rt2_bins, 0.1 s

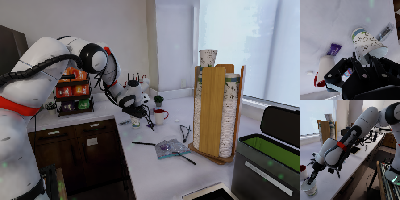R 658 363 95, 31 45 -84, -48 84 27, 34. Camera 130 -562 511, 55 79 -27, 81 -58 -5

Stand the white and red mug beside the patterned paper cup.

0 128 128 128 128 128 128 158
